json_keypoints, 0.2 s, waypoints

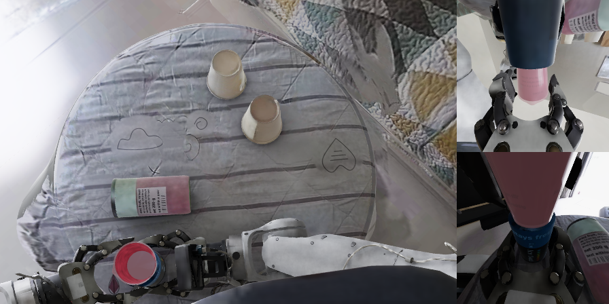R 244 168 61, 0 100 -4, 100 0 0, 70. L 245 160 148, 25 -93 -26, 97 26 0, 67. Camera 192 28 1028, 24 -2 -97, -10 -99 0
{"right": {"points": [244.4, 48.2, 65.8, 199.4, 168.1, 61.0, 289.6, 168.1, 61.3]}, "left": {"points": [214.7, 272.2, 179.5, 286.7, 171.6, 148.2, 203.0, 149.0, 148.3]}}

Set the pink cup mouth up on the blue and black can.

{"right": {"points": [244.4, 48.3, 65.7, 211.5, 168.2, 61.2, 277.1, 168.3, 61.4]}, "left": {"points": [214.7, 272.4, 180.0, 272.5, 168.0, 148.2, 217.0, 153.1, 148.4]}}
